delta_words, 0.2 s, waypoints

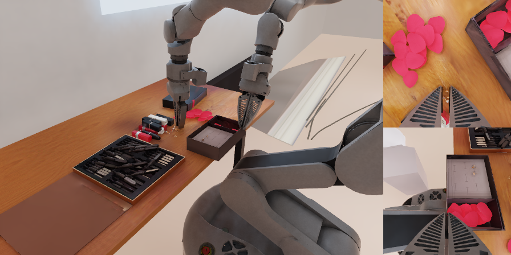R 177 467 857, -24 91 -34, -83 -1 56, 3. L -44 498 926, -2 100 5, 38 5 -92, 14. Camera 516, 0 49 87, 100 0 0

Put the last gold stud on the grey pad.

R right 0 close 3 L down 3 tipaway 0 close 1
